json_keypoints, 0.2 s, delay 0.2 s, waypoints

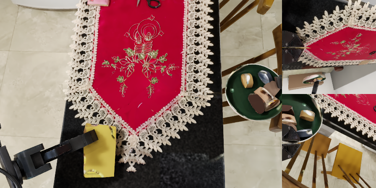R 416 -300 52, 29 41 -87, 38 -88 -29, 6. L 275 149 64, 47 -73 -49, -2 -57 82, 1. Camera 148 5 720, 33 5 -94, 2 -100 -4
{"right": {"points": [381.2, -348.8, 155.9, 411.3, -288.5, 55.7, 421.2, -311.3, 48.3]}, "left": {"points": [218.0, 236.3, 123.0, 274.5, 142.7, 72.4, 274.8, 154.8, 54.8]}}

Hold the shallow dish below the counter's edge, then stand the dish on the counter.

{"right": {"points": [322.0, -262.1, 155.3, 340.0, -199.5, 54.0, 351.0, -215.2, 48.2]}, "left": {"points": [217.8, 241.1, 95.2, 274.4, 146.3, 47.4, 274.4, 156.9, 30.4]}}
